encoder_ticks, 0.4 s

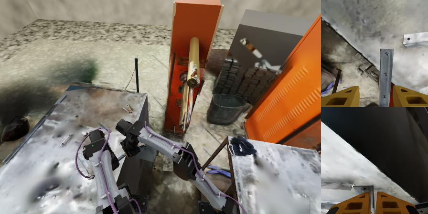R joints 61 143 136 -70 -16 108, 215 261 74, -14 32 -94, -71 -69 -13, 2. L joints 33 59 48 -71 1 -101, 143 319 114, 13 6 -99, 70 70 14, 26. Camera -94 67 852, 65 4 -76, 9 -100 2
2743,3677,3599,1248,1867,3275,2,2429,2716,2590,1244,2064,894,26

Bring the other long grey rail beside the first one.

2753,3679,3594,1257,1858,3272,0,2429,2716,2590,1244,2064,894,27
